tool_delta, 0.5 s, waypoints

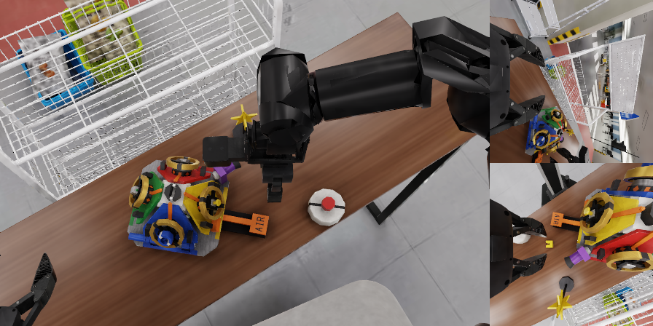R 56 990 334, 0 100 2, -2 -2 100, 46. L -375 850 162, 1 43 90, 100 0 -1, 76. Camera 1089, 0 93 36, 100 0 0

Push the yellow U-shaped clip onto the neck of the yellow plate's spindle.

R502496547501499500499 L500500500500500500499
